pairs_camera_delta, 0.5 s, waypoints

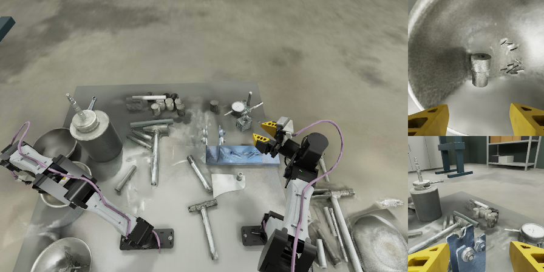R 191 -15 779, -77 -52 37, 64 -63 44, 50. L -571 192 903, 1 56 83, 5 -83 56, 50. Camera 958, -1 -57 -82

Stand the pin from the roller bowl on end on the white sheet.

R: position x=+0 y=+0 z=+0 rotation rx=+0.1 ry=+0.0 rz=+0.0 | L: position x=+4 y=+46 z=+77 rotation rx=-0.3 ry=+4.8 rz=+3.5 grip=+1
